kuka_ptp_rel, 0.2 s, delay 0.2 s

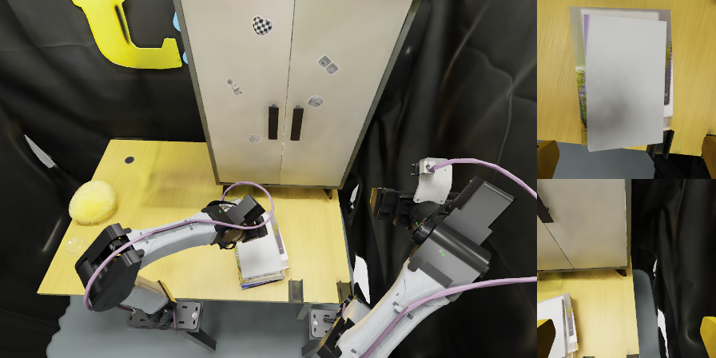R joints -41 58 102 -86 -33 -25, 188 -305 619, 83 -1 -56, -1 -100 0, 94. L joints -47 84 51 -37 -10 -64, 233 49 281, 36 -13 -92, 28 -93 24, 94. Camera -140 -31 1123, 57 2 -82, 5 -100 2

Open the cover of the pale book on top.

L: PTP_REL {A1 -1.26, A2 0.82, A3 0.56, A4 -0.23, A5 -0.82, A6 -0.38}
L: GRIP(94.4)
